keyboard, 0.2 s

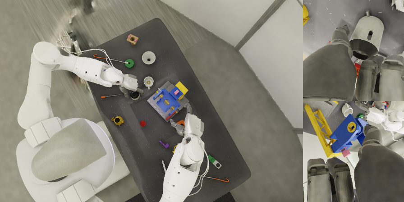R 130 1008 91, -33 88 36, -73 1 -69, 83, tips -59 -50 198, -58 -147 197, -23 -77 97, -4 -81 91, 15 -88 82. L -111 1273 249, 7 97 -25, 97 0 26, 75, tips -54 56 200, -53 145 199, -21 75 100, -1 76 94, 18 83 84. Camera 1322, 0 99 16, 100 0 0

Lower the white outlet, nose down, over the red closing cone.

R> z2 L> f3 s1 z3
